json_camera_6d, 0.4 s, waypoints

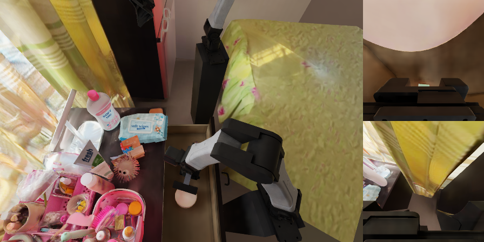R -167 -412 774, -71 47 53, -22 -86 46, 74. L 59 150 845, 9 24 97, -96 -25 15, 21. Camera 714, 0 -47 -88
{"right": {"position": [-0.167, -0.412, 0.774], "rotation": [-0.669, -0.211, -0.713, -0.222, -0.859, 0.461], "gripper": 0.074}, "left": {"position": [0.059, 0.150, 0.845], "rotation": [-0.279, 0.938, -0.204, -0.956, -0.253, 0.146], "gripper": 0.021}}

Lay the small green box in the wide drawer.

{"right": {"position": [-0.167, -0.412, 0.774], "rotation": [-0.670, -0.210, -0.712, -0.221, -0.859, 0.461], "gripper": 0.074}, "left": {"position": [0.058, 0.145, 0.843], "rotation": [-0.284, 0.940, -0.189, -0.956, -0.263, 0.132], "gripper": 0.011}}
